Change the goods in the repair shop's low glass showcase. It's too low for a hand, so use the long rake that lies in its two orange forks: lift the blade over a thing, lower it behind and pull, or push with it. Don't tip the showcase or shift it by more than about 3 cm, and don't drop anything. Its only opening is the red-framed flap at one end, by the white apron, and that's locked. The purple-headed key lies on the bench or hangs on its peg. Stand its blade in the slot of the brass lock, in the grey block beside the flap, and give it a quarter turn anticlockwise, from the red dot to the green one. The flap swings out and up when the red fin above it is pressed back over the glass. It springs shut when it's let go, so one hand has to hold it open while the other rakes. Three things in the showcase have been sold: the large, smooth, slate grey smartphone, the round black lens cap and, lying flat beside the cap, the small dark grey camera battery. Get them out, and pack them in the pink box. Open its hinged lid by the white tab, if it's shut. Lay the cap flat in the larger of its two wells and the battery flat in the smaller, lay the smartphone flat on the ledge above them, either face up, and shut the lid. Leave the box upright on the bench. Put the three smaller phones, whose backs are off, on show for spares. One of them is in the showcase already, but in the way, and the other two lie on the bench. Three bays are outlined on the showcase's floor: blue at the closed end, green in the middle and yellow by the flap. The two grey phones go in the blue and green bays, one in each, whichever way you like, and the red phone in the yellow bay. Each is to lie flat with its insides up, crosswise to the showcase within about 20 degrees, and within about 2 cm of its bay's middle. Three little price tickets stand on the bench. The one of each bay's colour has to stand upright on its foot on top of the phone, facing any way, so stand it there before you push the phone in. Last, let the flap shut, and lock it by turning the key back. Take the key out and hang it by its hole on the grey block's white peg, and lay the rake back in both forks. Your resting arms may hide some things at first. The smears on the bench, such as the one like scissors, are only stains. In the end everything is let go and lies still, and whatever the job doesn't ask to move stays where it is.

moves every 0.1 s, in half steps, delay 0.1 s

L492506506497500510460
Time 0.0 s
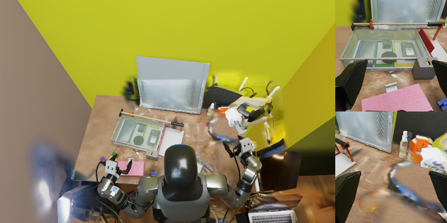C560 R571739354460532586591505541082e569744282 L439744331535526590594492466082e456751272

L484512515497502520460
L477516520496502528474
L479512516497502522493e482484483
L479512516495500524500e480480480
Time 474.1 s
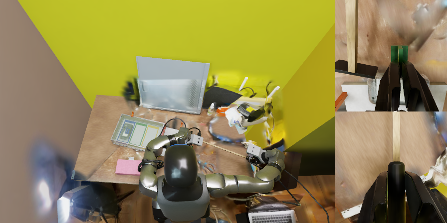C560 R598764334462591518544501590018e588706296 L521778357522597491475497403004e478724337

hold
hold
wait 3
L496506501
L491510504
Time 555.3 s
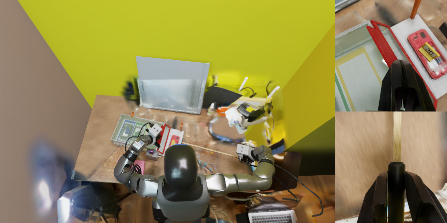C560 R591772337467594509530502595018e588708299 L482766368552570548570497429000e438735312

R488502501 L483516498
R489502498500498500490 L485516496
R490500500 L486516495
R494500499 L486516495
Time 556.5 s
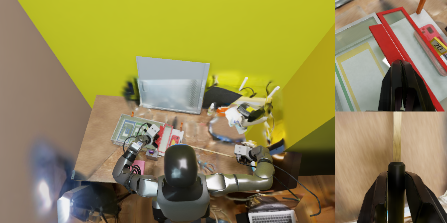C560 R589773337467594508529501596018e588707299 L479768369552570549570496429000e437735311

L490516493496498505500
L491516492496498505500
L492514493496498505500
L492514493496498505500
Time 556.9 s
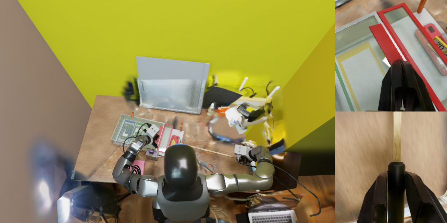C560 R588773337467594508529501596018e588707299 L479769369552570549571497429000e437735311

L492514493495498504500
L494514492
L494514492
L494512492
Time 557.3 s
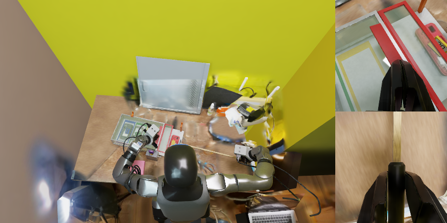C560 R588773337467594509529501596018e588707299 L479769369552570549571497430000e437735311

L494512492
L494512492
L494512492
L494512492
L494512492
L495508494
L496508495
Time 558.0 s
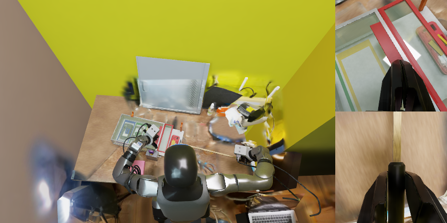C560 R588773337467594509529501596018e588706299 L478770369551571549571497430000e437735311

L496508495
L496508495
L496508495
L496508495
L496508495
R496500501498500494490 L496508495
R488500501497500490490 L496508495
R488502501497498490490 L496508495
R494508495496498495490 L496508495
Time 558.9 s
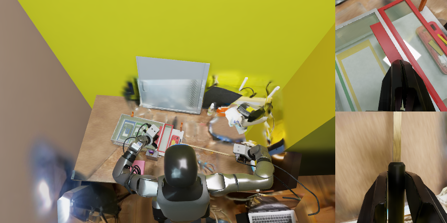C560 R587772338470595509529500596018e588705299 L478770369551571549571497430000e437735310

R500508493 L496508495
R501504494 L496508495
R499504496 L496508495
R501504494 L496508495
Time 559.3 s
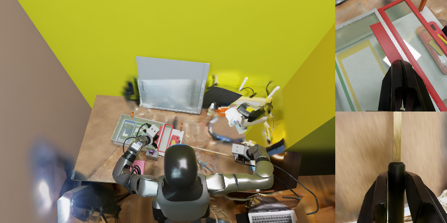C560 R587772338471595508528500596018e588704299 L478770369551571549571497430000e437735310

R501504494 L496508495
R502504496 L496508495
R502504496 L496508495
R501504494 L496508495
R502504496 L496508495
R501504494 L496506495
R501504494 L496508495
R501504494 L496508495
R502504496 L498506497
R502504496 L496508495
R501504494 L496508495
R502504496 L496506495
R501504494 L496508495
R501504494 L496506495
R501504494 L498506497
R501504494 L496506495
R502504496 L498506497
R502504496 L498506497
R501504494 L498506497
R504504495 L498506497
R501504494 L498506497
R498506497 L498506497
R493508498496500498490 L498506497
R489508498 L498506497
R488508497496500495490 L498506497
R486508498 L498506497
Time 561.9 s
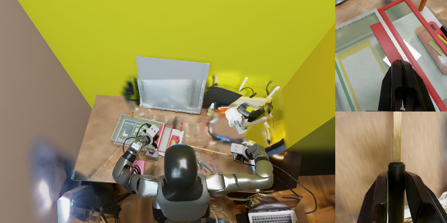C560 R586772339472596508529500596018e588704299 L478770369551571549571497430000e437735310

R487506500 L498506497
R486506501 L498506497
R483508500496498495490 L498506497
R481508502 L498506497
